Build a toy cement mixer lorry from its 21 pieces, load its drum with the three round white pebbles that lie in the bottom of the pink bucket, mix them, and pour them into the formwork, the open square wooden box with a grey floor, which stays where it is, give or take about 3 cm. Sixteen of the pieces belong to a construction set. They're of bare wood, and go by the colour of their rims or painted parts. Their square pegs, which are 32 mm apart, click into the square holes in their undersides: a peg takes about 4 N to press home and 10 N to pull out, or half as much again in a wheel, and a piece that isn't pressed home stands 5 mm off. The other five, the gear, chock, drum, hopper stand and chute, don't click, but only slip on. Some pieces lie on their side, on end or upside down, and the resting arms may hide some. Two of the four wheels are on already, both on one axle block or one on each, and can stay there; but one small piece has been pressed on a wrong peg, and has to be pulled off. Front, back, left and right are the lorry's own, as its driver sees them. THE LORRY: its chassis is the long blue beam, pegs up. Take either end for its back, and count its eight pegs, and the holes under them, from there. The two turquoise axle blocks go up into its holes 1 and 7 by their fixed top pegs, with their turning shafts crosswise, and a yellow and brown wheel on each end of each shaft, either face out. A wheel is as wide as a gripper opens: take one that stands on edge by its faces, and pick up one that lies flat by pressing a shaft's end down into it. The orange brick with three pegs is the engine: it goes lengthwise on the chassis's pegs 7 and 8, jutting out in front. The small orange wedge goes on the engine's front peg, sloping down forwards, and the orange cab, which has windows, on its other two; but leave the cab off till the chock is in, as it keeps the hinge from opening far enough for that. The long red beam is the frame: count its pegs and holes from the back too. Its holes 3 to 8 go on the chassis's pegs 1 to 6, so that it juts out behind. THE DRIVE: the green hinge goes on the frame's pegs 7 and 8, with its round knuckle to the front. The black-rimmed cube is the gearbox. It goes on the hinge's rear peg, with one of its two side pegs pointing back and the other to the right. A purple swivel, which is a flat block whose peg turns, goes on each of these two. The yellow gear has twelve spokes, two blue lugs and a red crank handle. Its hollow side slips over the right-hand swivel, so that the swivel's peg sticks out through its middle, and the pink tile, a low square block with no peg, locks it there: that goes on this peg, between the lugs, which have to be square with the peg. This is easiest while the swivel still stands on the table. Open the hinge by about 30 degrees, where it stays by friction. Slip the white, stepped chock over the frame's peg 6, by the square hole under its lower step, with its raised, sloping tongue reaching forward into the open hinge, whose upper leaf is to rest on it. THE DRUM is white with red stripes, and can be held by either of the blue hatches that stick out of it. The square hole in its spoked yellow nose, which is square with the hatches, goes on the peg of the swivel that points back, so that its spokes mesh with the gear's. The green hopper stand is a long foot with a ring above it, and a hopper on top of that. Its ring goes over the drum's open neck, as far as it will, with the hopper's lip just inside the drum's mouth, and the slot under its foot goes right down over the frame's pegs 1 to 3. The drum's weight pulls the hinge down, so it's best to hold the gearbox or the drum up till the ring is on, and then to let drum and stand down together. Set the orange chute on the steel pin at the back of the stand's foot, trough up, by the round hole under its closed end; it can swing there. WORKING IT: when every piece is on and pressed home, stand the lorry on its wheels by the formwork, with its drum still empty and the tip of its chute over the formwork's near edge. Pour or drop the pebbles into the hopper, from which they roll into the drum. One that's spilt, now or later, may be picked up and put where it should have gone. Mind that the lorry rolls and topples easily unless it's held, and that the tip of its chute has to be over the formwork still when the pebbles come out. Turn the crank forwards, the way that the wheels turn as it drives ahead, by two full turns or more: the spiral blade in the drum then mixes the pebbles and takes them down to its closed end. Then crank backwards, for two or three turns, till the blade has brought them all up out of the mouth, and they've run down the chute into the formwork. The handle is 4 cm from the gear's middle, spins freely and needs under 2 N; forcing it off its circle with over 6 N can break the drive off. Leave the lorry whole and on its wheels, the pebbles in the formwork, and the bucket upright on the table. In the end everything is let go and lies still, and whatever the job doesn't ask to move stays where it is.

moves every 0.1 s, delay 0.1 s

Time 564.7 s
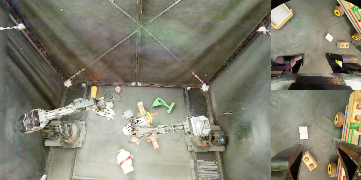C564 R498774319483588544587493549049 L459763328525597496415524547050

R490544488501500503500 L483485505511511499500
R494531493 L489491504508507499500
R496530493501500500500 L489490504508508499500
R496531493501500501500 L487489504509509500500
R497532492 L487488504509508500500
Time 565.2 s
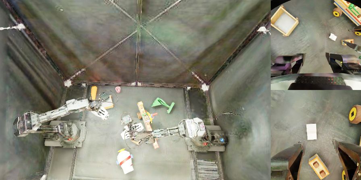C564 R494788315479587544588497548049 L453758330527596506422518560050

R498528492500499501500 L489490504508507499500
R499519496 L494495502505505500500
R500517500 L498498501503503500500
R501517502
R501517503
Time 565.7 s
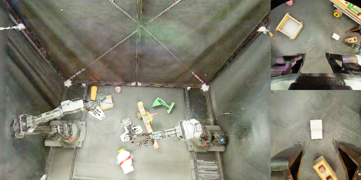C564 R493795313477587543587499548049 L449756331528595511425515565050

R501515504 L502500499
R501514505501501499500
R501514505 L502500500
R501513505
R501512505
